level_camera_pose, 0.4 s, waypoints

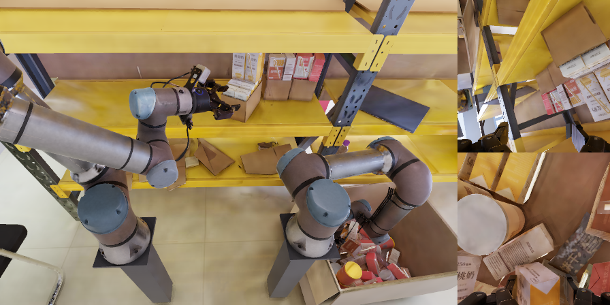R 617 1328 571, 16 99 -4, -49 12 86, 59. L 21 444 668, 78 29 55, -46 -33 82, 77. Camera 660, 1 73 69, 100 -2 0
R654832393516599496451512586059 L505611417578529555454467582077

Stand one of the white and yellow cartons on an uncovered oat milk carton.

R658834394516599496451512586060 L536640411595510529487428568076
